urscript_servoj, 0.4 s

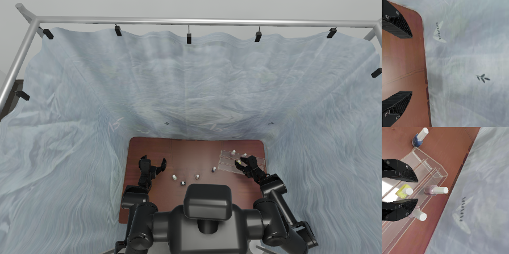R joints 25 -38 3 -111 -21 28 14, 366 -275 107, 62 34 -70, 48 -88 0, 36. L joints 34 18 10 -137 19 42 -5, 378 268 227, 81 -16 -56, -18 -98 2, 105. Camera 28 54 1486, 40 -1 -92, -3 -100 0
servoj([0.4440, -0.6639, 0.0591, -1.9354, -0.3723, 0.4942, 0.2470]) # right
rq_move(168) # right
servoj([0.6014, 0.3197, 0.1827, -2.3861, 0.3248, 0.7265, -0.0867]) # left
rq_move(0) # left

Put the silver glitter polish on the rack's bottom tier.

servoj([0.4787, -0.7047, 0.0302, -2.0914, -0.4067, 0.6021, 0.2361]) # right
rq_move(167) # right
servoj([0.6182, 0.3676, 0.2271, -2.3591, 0.3815, 0.6945, -0.0878]) # left
